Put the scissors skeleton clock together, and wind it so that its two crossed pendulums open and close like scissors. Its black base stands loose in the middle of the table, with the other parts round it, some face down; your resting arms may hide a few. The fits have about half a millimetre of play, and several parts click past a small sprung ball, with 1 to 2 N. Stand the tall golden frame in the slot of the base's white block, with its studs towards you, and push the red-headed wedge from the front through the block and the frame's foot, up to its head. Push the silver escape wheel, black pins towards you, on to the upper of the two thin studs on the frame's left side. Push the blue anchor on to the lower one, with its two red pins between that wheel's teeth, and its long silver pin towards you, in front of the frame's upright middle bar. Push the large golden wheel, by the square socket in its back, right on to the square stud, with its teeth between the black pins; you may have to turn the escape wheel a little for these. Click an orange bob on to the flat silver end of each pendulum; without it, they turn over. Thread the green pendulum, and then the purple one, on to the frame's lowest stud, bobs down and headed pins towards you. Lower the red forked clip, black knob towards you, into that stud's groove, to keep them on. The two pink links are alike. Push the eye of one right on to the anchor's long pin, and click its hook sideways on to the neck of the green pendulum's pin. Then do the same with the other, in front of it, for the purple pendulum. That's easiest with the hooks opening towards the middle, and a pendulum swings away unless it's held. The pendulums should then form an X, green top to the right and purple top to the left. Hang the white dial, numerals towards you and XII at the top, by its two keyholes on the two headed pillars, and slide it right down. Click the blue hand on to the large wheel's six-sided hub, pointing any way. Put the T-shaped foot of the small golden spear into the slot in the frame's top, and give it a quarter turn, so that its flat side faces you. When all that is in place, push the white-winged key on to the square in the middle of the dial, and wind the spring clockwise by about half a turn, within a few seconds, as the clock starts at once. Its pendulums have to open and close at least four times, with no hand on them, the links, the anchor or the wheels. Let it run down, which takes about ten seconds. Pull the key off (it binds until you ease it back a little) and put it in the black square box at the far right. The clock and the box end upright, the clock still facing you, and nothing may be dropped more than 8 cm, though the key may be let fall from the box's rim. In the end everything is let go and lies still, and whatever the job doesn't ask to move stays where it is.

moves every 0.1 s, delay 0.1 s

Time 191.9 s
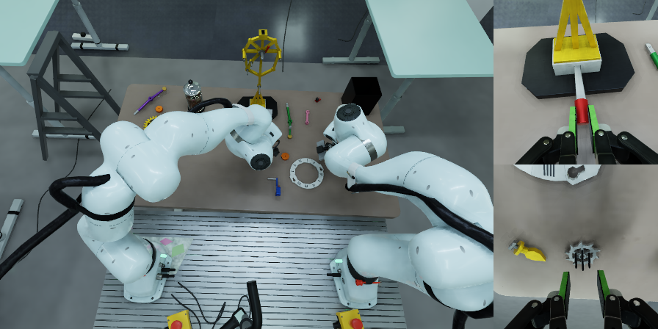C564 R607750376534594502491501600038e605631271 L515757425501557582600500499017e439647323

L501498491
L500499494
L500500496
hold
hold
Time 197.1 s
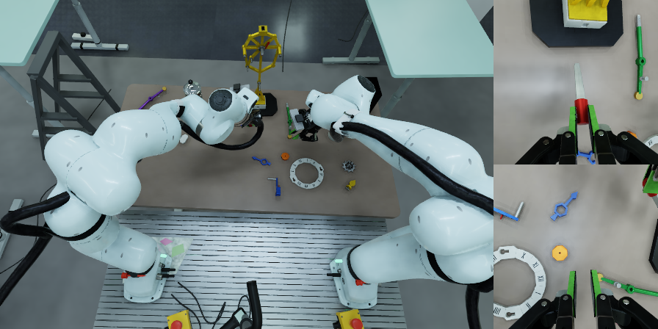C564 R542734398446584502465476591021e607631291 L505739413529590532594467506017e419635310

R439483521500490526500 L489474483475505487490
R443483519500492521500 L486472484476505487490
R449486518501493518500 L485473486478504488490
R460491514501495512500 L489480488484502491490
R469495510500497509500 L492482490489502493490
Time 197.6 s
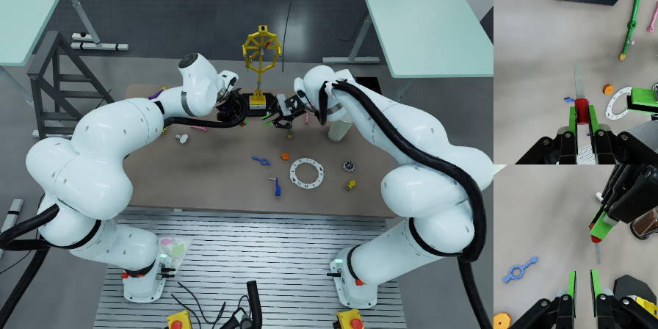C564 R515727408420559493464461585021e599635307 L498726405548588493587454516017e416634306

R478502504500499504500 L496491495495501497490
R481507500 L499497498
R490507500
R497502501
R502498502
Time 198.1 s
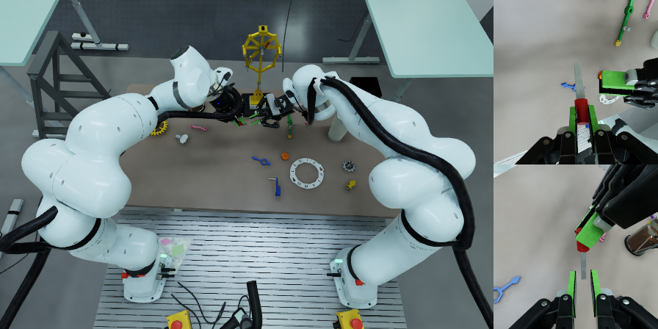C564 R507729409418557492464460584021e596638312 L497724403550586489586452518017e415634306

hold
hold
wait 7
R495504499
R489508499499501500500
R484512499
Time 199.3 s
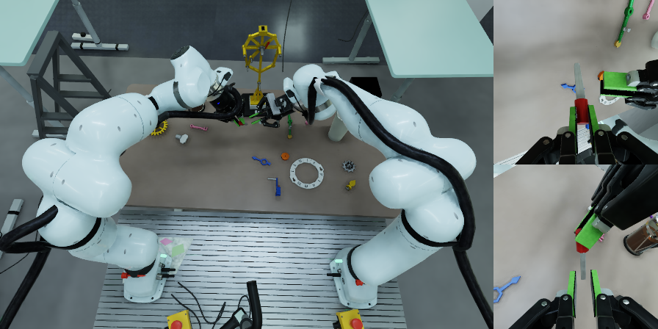C564 R506730408418557492465460585021e595638313 L497724404550586489586452518017e415634306

R482514500
R487509501
R491506501
R495502501
R496502501
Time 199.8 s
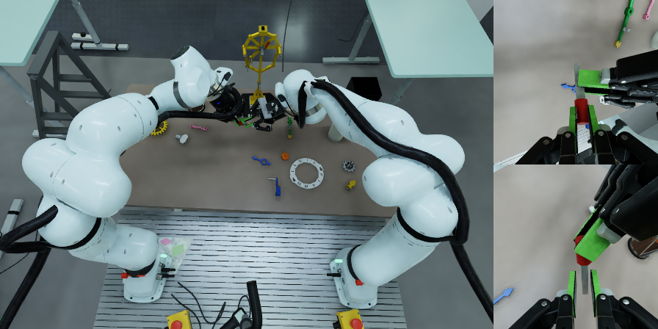C564 R500734408418557492465461585021e592640315 L497724404550586489586452518017e415634306

R497502501500500500478
R498501501500500500478
R498501501500500500482
R499501501500500500492
R499501501500500500492
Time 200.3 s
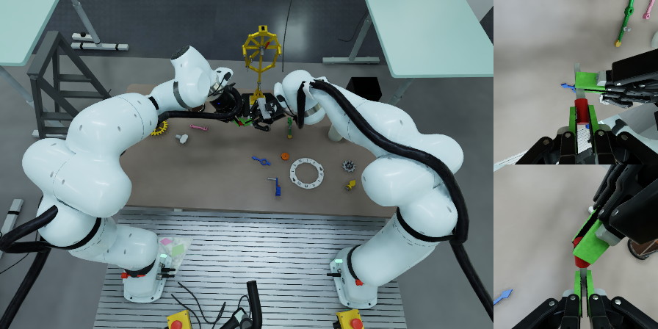C564 R499734408418557493465461585008e592640315 L497724404550586489586452518017e415634306

R499501501500500500492
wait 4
L500499500500500500514
L500499501499500499510
L500499501499500499510
hold
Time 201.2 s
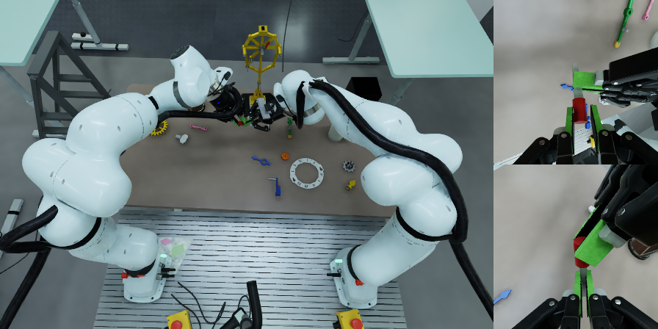C564 R499735408418557492465461585008e592640315 L497724404551586489586452518028e415634306

R500497500 L495497500
R501498499 L493491500
L489480502499499500500
L487473502498497500500
L493464505494488499500
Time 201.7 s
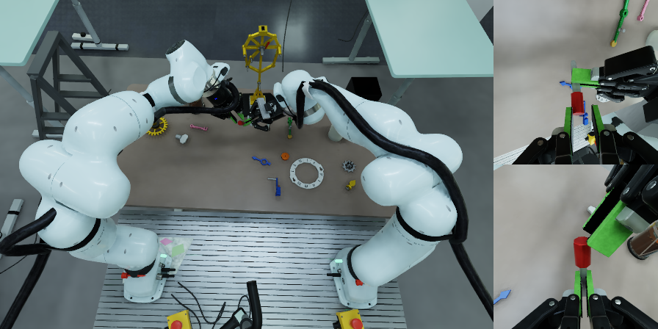C564 R499734408418557493465461585008e592640315 L494717405551585489585451521026e414633305

L499458507491481498500
L507455508489477497500
L508456508488475496500
R503489503499502503492 L508457509488474496500
R505478506498505506492 L508458509488473497500
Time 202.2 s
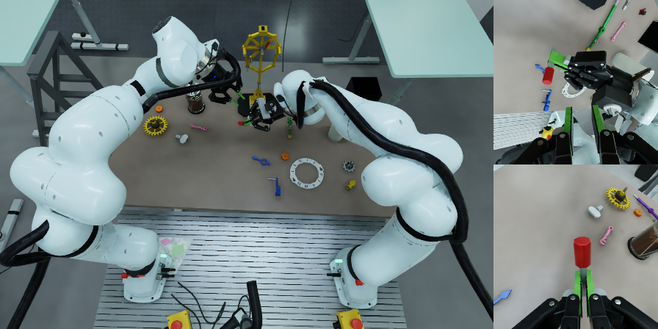C564 R499733409417556493466461586008e593639314 L497694410559581497564456563026e413632301

R510460510497510513492 L507458509488474497500
R512452511495514517492 L508459509488475497500
R514446512494518522492 L506465508491480498500
R514446512494519523492 L505469506493485498500
R513449512495518521492 L506481504495490499500
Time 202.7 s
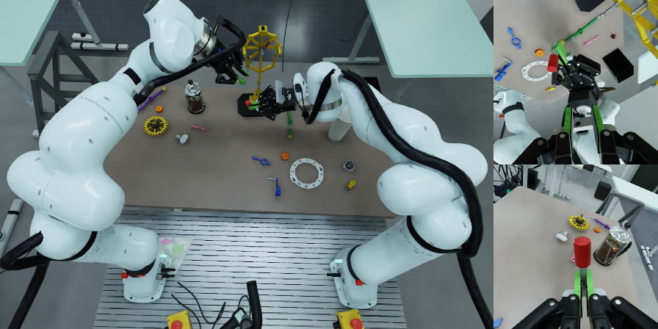C564 R506708415405527514504464593008e599635306 L501673415563578507530467589026e413632299

R512453511496515518492 L506489504496494500500
R508465509497510512492 L509502504498497500500
R506477506498506507492 L510509504
R502490503499503503492 L505510502
R501496502 L501504500
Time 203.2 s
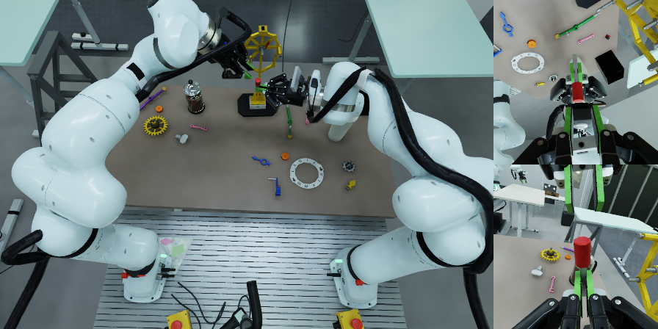C564 R510691419405508529526471592008e603632298 L505673416563577508525470592026e414632300

R500502500 L498500500
hold
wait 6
L504505501
L509510502
L514515503499500500500
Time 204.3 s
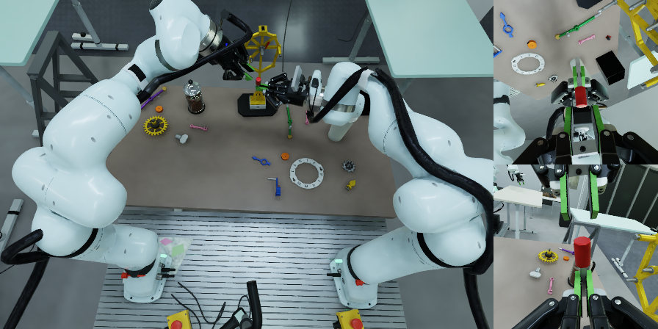C564 R510691419405508529526471592008e603632298 L506675416563578508525470592026e414632301

L515517504
L510512503
L507508503
L505504501
L504503502
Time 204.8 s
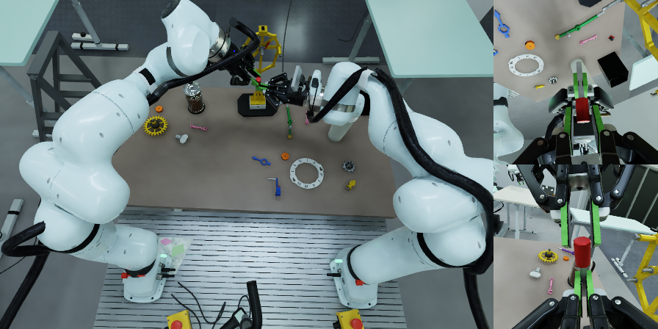C564 R510691419405508529526471592008e603632298 L510680416563578507526471592026e415633303

L503502502500500500473
L502501502500500501473
L502501501500500500475
L502500501500500500483
L502500501500500500483
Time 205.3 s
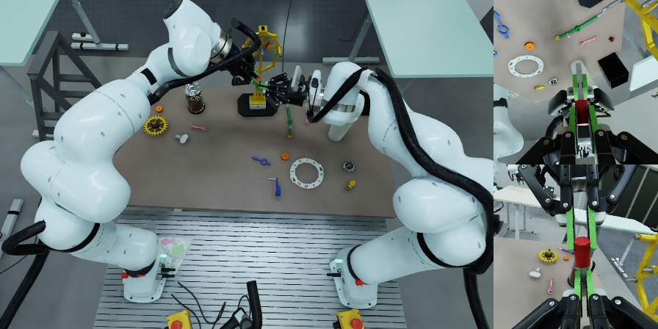C564 R510691419405508529526471592008e603632298 L510681417562578507526471592016e415633304

L502500501500500500483
hold
hold
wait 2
R499500500500500500514
R499500500500500500510
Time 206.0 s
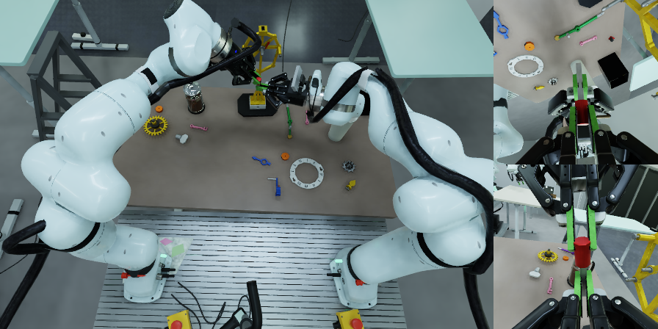C564 R510691419405508530526471592008e604632298 L511681417562578507526471592016e415633304

R505499498500500500509
R514500498
R527500493499500498500 L497500500
R534500488499500497500 L498500499
R546506482498499491500 L499512500503503503490
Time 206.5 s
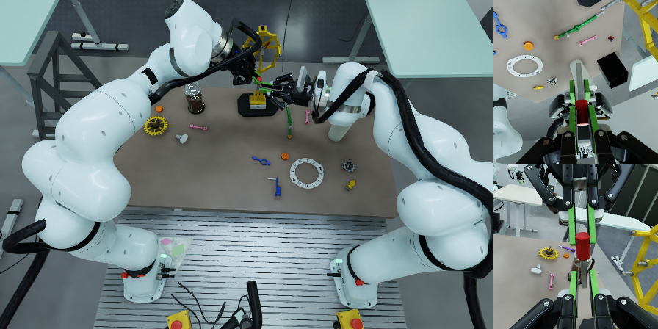C564 R518691417405511530526471592017e606632292 L511681417562578507526471592016e416633305

R553513477496499485500 L500523501507505507490
R559518474495499480520 L503538504512508512490
R559517474495499478520 L505545505515511516490
R558522473493499476516 L504548506517512520490
R559524475493499474507 L503546506519513521490
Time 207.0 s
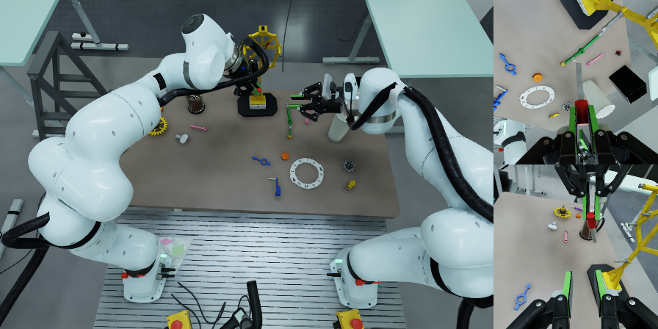C564 R547700405414545525514473595038e613631276 L512699418545588516549461578016e417634306

R557527475493499473500 L504543505519514521490
R556530475493499472500 L503542505519513521490
R554533476493498472500 L502541507519513521490
R554534477493499472500 L504540505520513521490
R552537478493499473500 L503541505519513521490
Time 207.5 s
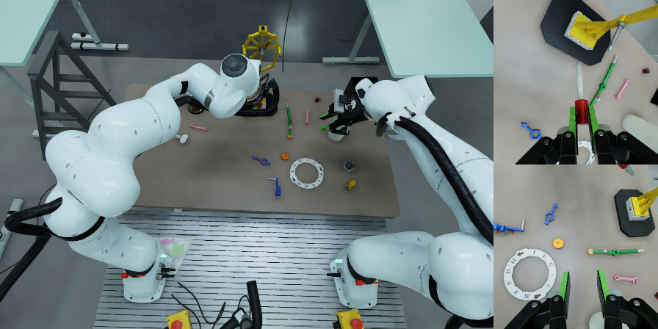C564 R575716392446583515499482598038e612632266 L513721420517590540581464546016e422636311

R551539478493499473500 L503541507520513521490
R549540478494499475500 L504543507519514521490
R550540479495499476500 L505544507520514521490
R546538481496500480500 L505543506518512518490
R542535483496500482500 L505541506516511516490
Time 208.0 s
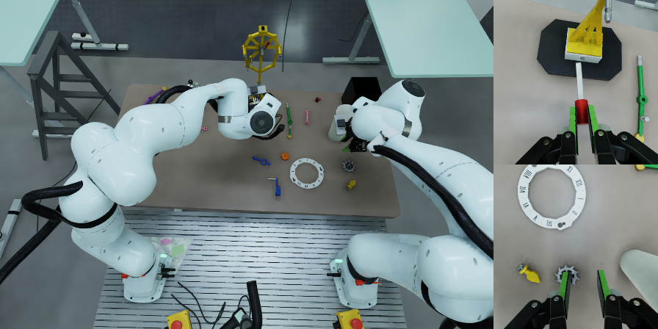C564 R600736381486599503492496600038e608632265 L515744422499574567598489513016e429642319

R531528488498500488500 L503533510511508511490
R523524492498500491500 L502527514508505507490
R511521496499500496500 L501517515504503503490
R505521498 L501512513
R501512500 L501505506
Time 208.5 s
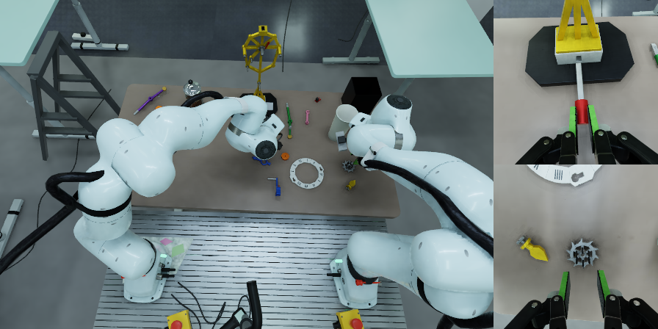C564 R610748377500600499491501600038e606632267 L516756427497565576600500504016e436648326

R501505499 L501501503
hold
hold
hold
L500500502502500501490
L500500504
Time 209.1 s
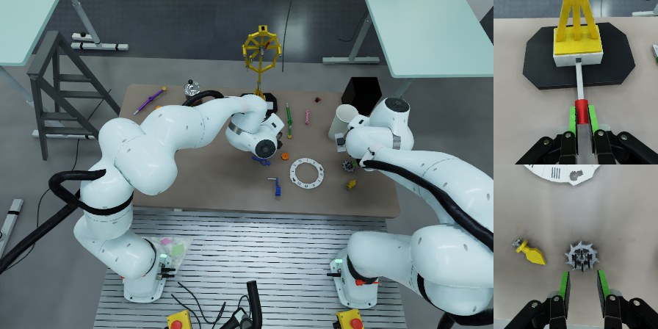C564 R610749377500600499492501600038e606632269 L516756429497564576600500504016e436649327

L500501506
L501501508
L500501508
L500501507
L500501507
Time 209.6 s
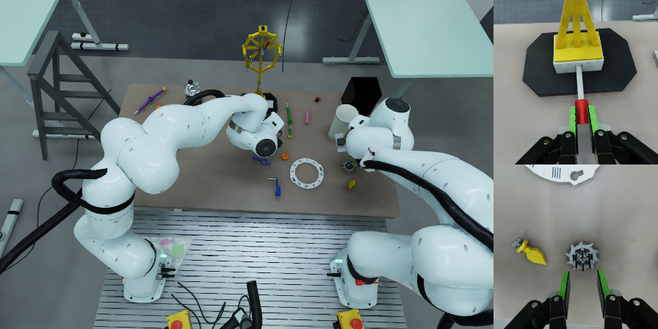C564 R610749377499600499492501600038e606632268 L516756432497563577600500504016e437650328

L500501507
L500501507
L500501507
L500501506
L500501507
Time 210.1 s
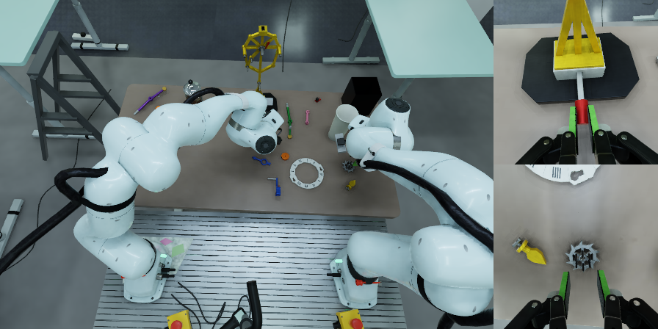C564 R610749377499600499492501600038e606632268 L516756435497563577600500504016e437651330

L500501507
L500501507
L500501507
L500501507
L500501506
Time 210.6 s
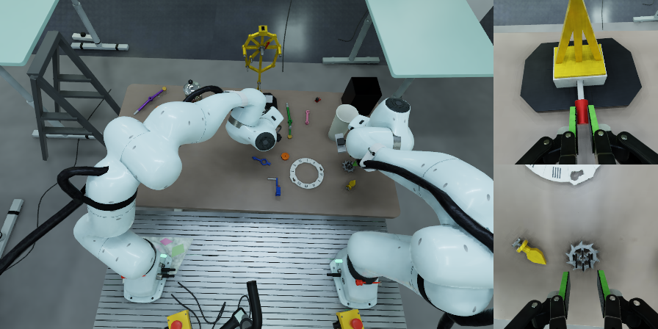C564 R610749377499600499492501600038e606632268 L515756438497563577600500504016e438652331

L500501507
L500501507
L500501507
L500501507
L500501507
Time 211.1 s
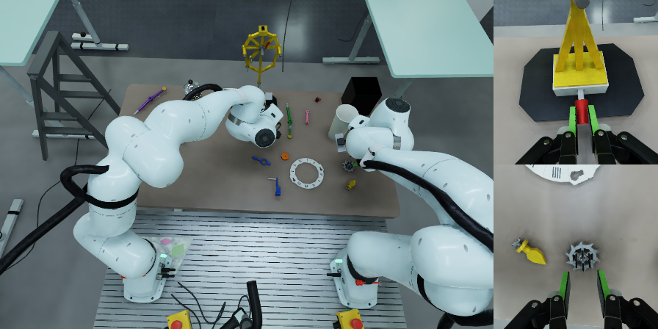C564 R610749377499600499492501600038e606632268 L515756441497563577600500504016e438653333

L500501506
L500501506
L500501507
L500501507
L500501506
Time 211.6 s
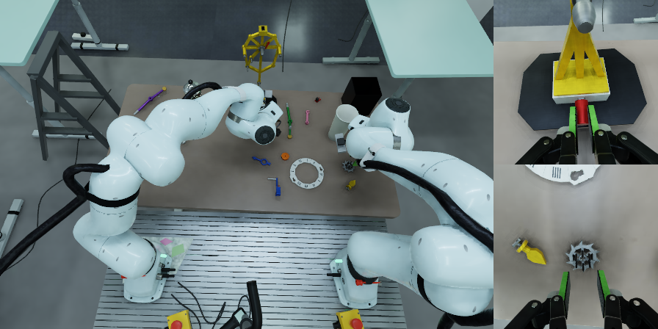C564 R610749377499600499492501600038e606632268 L515756444497563577600500504016e438654334

L500501506
L500501506
L500501505
L500501505
L500501505
L500501505
L500501505
L500501505
L500501505
L500501505501500500540
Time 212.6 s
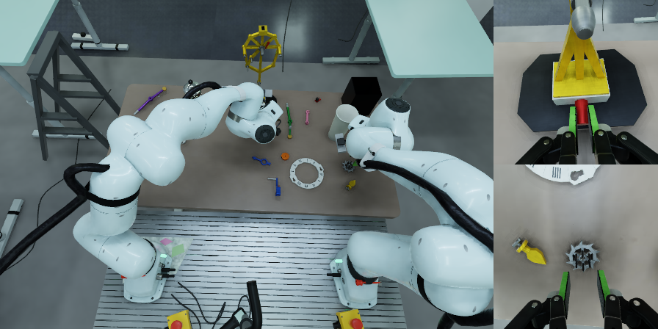C564 R610749377499600499492501600038e606632268 L515756444497564577600500504016e438655334

L500501505501500500540
L500501505501500500540
L501502500500500500540
L501500499500500500540
L500500500500500500540
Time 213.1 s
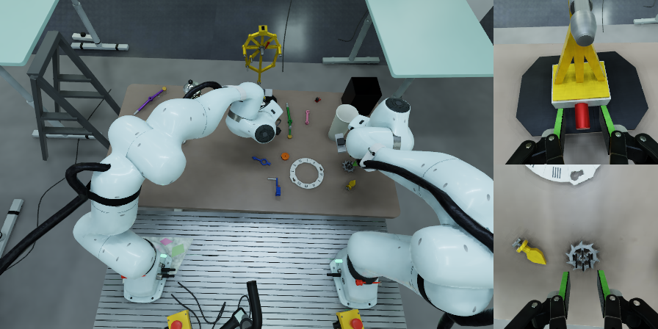C564 R610749377499600499492501600038e606632268 L516757445497563578600500504055e438655335

L499500500500500500533
L499500500500500500523
L500500499500500500513
hold
hold
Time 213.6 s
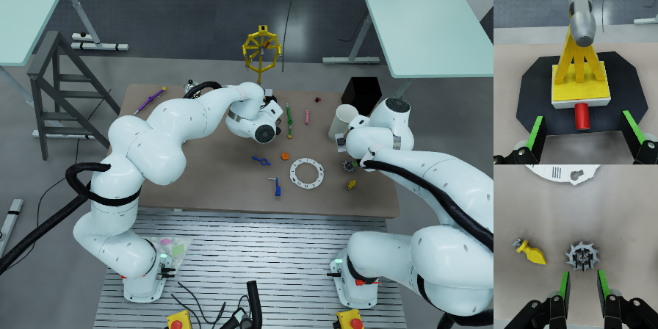C564 R610749377499600499492501600038e606632268 L515757446497563578600500504089e439656335

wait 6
L499498504508500500500
L499495508517500501500
L500500514518500501500
L501505518513500501500
L498507520506500500500
